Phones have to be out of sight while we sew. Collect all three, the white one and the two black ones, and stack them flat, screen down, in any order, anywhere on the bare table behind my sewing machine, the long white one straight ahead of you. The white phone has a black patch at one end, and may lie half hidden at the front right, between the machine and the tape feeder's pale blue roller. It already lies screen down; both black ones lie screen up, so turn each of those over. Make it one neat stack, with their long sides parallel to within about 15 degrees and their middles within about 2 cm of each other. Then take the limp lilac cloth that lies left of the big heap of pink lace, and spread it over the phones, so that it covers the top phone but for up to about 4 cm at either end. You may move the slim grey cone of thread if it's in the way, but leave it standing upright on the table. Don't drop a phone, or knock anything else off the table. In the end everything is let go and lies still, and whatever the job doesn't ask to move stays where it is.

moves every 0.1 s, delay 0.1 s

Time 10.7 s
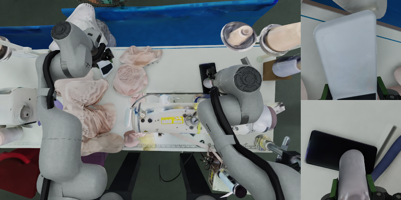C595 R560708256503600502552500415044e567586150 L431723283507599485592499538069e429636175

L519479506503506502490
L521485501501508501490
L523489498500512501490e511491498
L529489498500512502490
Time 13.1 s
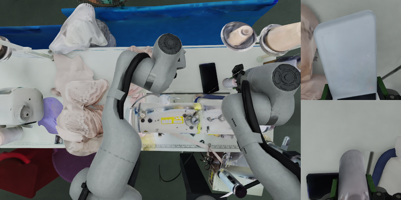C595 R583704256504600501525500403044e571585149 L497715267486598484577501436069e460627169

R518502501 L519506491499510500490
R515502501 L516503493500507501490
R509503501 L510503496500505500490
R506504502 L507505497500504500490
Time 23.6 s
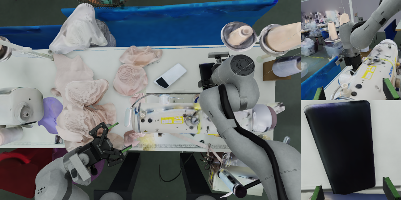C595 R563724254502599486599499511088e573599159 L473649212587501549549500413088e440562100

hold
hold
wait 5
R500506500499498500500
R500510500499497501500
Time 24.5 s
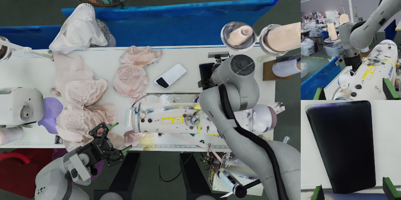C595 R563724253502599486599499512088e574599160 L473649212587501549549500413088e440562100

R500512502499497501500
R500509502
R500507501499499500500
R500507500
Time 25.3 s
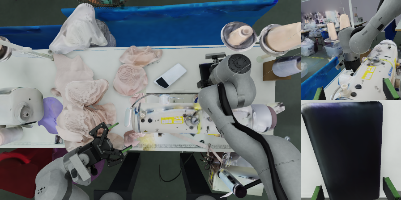C595 R563730253502599483599501516088e574603162 L473649212587501549549500413088e440562100

R500502501
hold
hold
hold
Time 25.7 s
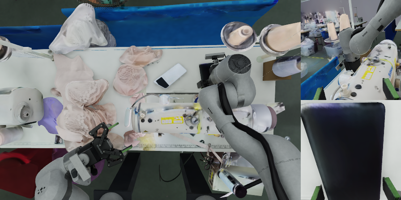C595 R563731253501599483599502517088e574604162 L473649212587501549549500413088e440562100

hold
R500500500500500500460
R500500500500500499460
R500500500500500499460
R500500500500501500460
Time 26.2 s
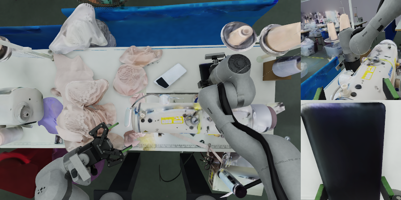C595 R563731253501599483599501517079e574604162 L473649212587501549549500413088e440562100

R501500500500501500460
R501500500500500500460
hold
hold
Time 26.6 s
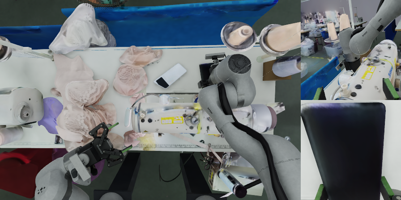C595 R563731253501599483599502517079e574604162 L473649212587501549549500413088e440562100

hold
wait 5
R499499502500505500490
R498498504501509500490
R497497506502510501490
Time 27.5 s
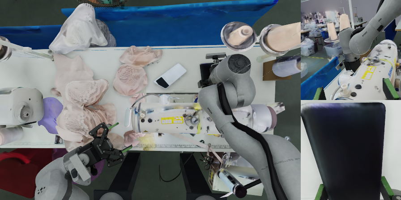C595 R563731254501599483599501512079e574604162 L473649212587501549549500413088e440562100

R497496506503510501490
R495493504503510500490
R493490503502511500490
R488486504502514500490
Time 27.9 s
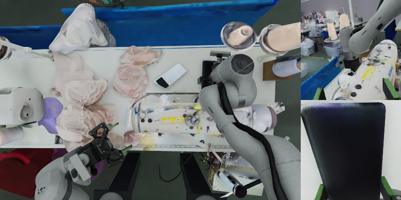C595 R562729256498599487600501496079e574603162 L473649212587501549549500413088e440562100

R486483506501517501490
R480478503502518501490
R476474500503517501490
R483482497503510501490
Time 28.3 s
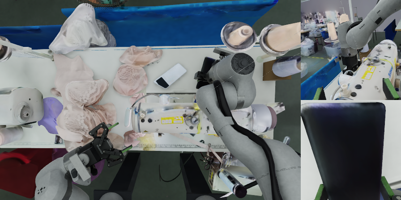C595 R555721258494599491596503472079e571599160 L473649212587501549549500413088e440562100

R484483495502508501490
R481481496501510502490
R474473495502511502490
R482480495501506502490
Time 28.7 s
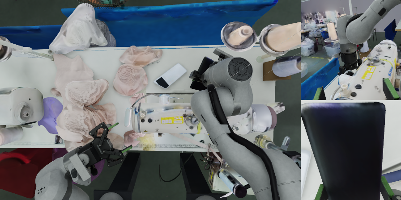C595 R547713257492600495591505458079e568592156 L473649212587501549549500413088e440562100

R487483495500505502490
R485480497500507503490
R476470496501507503490
R482477494500504502490
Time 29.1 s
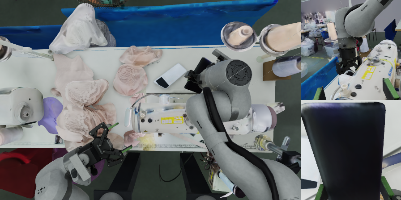C595 R539704255488599497586509450079e565587152 L473649212587501549549500413088e440562100

R489479497500505503490
R491476500499507505490
R486464500500507505490
R490475497499503503490
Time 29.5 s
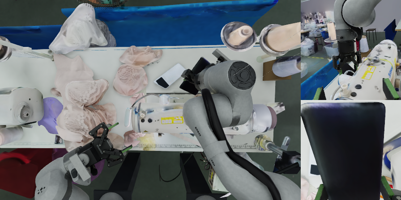C595 R534694254483599498581512442079e564583147 L473649212587501549549500413088e440562100

R496478500498503505490
R499475503497506508490
R499463505497507509490
R496462498496506510490
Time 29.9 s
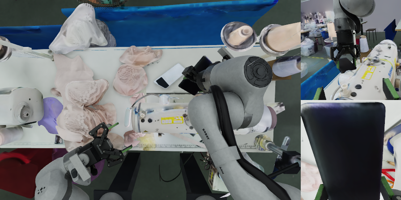C595 R532683255476597497575517436079e564580144 L473649212587501549549500413088e440562100

R495465494494506512490
R498473495495505510490
R497472491494505511490
R491471487492506513490
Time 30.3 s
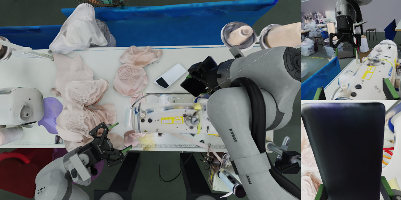C595 R532670253462592492566521428079e566578142 L473649212587501549549500413088e440562100

R494477490494503510490
R497476490494503510490
R490475486491505513490
R491467482490506517490 L510499503500502500500
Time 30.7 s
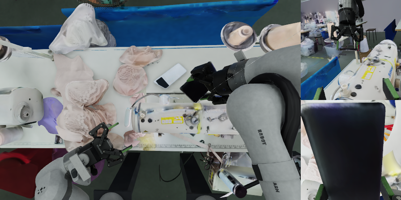C595 R529660248447584485558523421079e569577140 L473649212587501549549500413088e440562100

R494465483490506516490 L520498507500504500500
R491469482490505516490 L530497512500507500500
R490471484490504515490 L532497514500507500500
R495481491494503510490 L521499510500504500500
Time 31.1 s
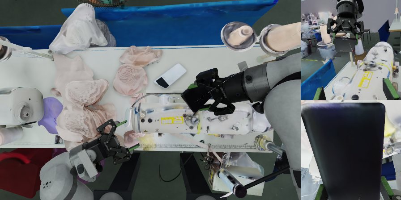C595 R526648240429567479546521414079e572576138 L482647214591501542542501409088e439562103

R495482491495503509490 L521499509499504500500
R492479489493504511490 L527497509499506500500
R493479488493503511490 L529496511500506500500
R496481490494503510490 L523498512500504500500
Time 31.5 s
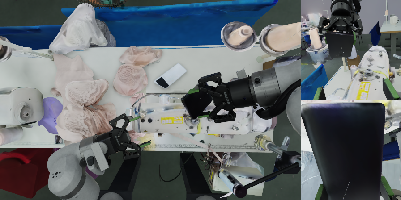C595 R525640236419554476539518409079e573576137 L493646217594501535535500406088e437562108

R492482491494503510490 L519499507500504500500
R493483491495503509490 L521499507500504500500
R496486494496502506490 L515499507500503500500
R495487494496501506490 L511500505
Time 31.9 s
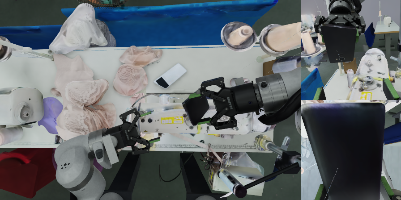C595 R523634232413542475533514407079e574575135 L501645220596500529529501404088e435563112

R494489495497501506490 L508500504500502500500
R495490496497502506490 L508500504
R496491496498502505490 L507500504499502500500
R496490496498501504490 L507501504
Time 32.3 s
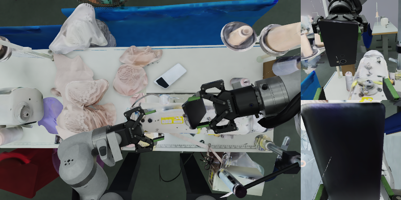C595 R521631230410534475531511405079e575575134 L504644221596500527527500404088e434564114

R496491496498501504490 L507501503
R496491497497501505490 L507501503500501500500
R497494498498501504490 L505500503
R499496499 L502500503
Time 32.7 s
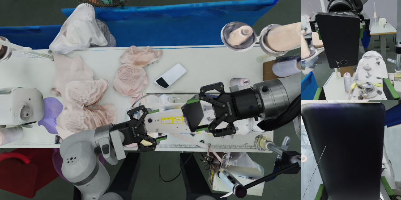C595 R520628229408529474529509405079e575574133 L506644222597500525525500403088e433564116

R499496501 L500502502
R499496501
R499497501
R499497501
R500498500
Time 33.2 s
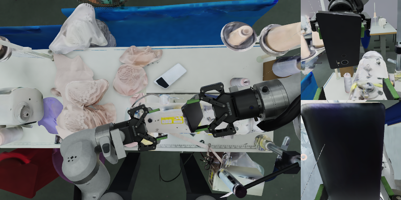C595 R520628229407528475529509405079e575574133 L507644222597500525525500403088e433564116

hold
hold
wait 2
R498501499e498499500
R495502497498500501490e494499501
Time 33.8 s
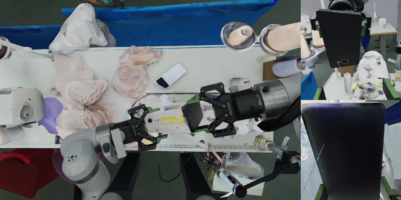C595 R520628229407528475529509405079e574574133 L507644222597500525525500403088e433564117

R490503495496501503490e488498502
R486502494494501505490e484498502
R486500493494501506490e481497501
R487496493495502506490e481497500
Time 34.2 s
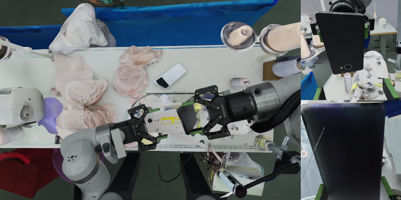C595 R515628227406521474528504404079e570573133 L507644222597500525525500403088e433564117

R489492494496503506490e482495496
R491489494498502505490e484495495
R494490496499502504490e488497497
R496494498499501503490e493498498
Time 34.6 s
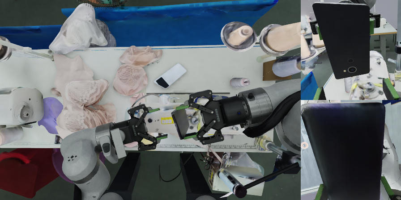C595 R511625224404512476525502403079e564572133 L507644222597500525525500403088e433564117

R499498499e498499499
hold
hold
hold
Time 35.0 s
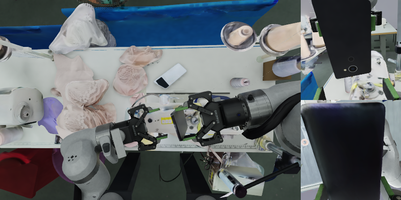C595 R511624224403510476524501403079e562571132 L507644222597500525525500403088e433565117

hold
L507497501
L514495503
L519494505
L518495505
L509497503
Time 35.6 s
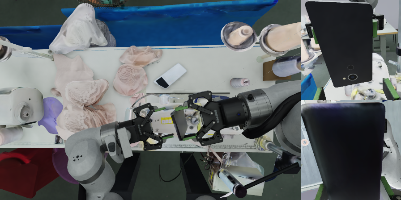C595 R511624224403510476524502403079e562572132 L512643224597500525525500403088e434565117

L508498503
L509497503
L512497503
L510497502
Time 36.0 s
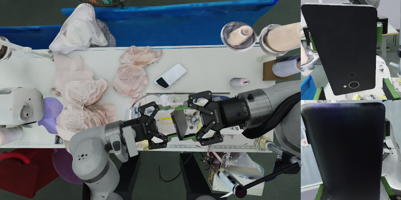C595 R511624224403510476524501403079e562572132 L516642225597500525525500403088e434565118

L506498502
L506498502
L507498502
L508498502
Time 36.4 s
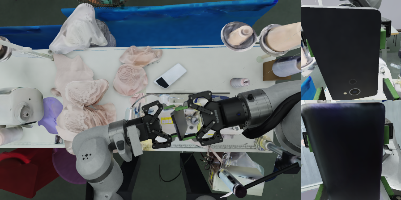C595 R511624224403510476524501403079e562572132 L519641226597500525525500403088e434565119

L506498502
L503499501
hold
hold
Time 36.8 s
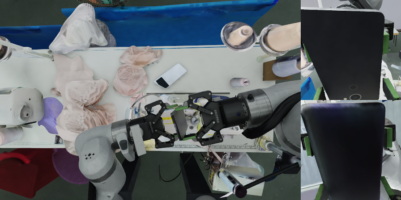C595 R511624224403510476524501403079e562572132 L521640226597500525525500403088e434565119

hold
L500500500499500500460
L500500500499500500460
L500500500500500500460
L500499500500500500460
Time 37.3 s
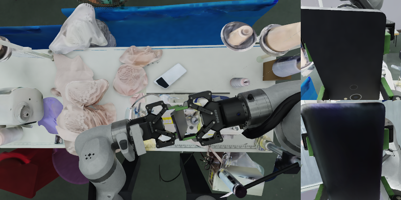C595 R511624224403510476524501403079e562572132 L521640226597500525525499403078e434565119

L500499500500500500460
L500500500500500500460
hold
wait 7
R500500500500500500514
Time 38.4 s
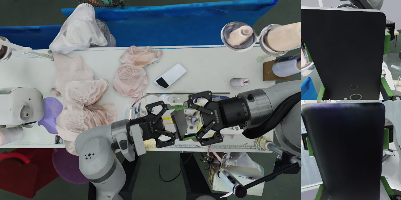C595 R511624224403510476524501403079e562572132 L521640226597500525525499403078e434565119

R500500500500500500508
R500500500500500500508
hold
hold
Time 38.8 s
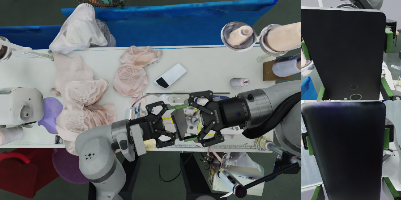C595 R511624224403510476524501403087e562572132 L521641226597500525525499403078e434565119

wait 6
R513497503 L489503501499500502490
R526493506 L478508502498500503490
R537496506500500498500 L477511509496501507490
R536503504500500496500 L485511515494502509490
